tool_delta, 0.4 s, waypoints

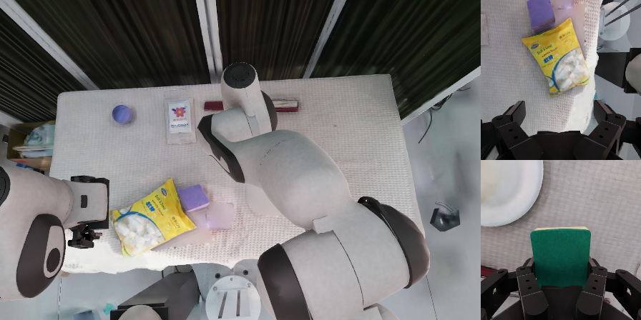R -4 935 319, 0 100 -1, -96 0 -27, 56. L -322 706 35, -1 100 -3, 9 -3 -100, 85. Camera 1005, 0 98 22, 100 0 0

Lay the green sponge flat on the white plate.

R599404510500500500461
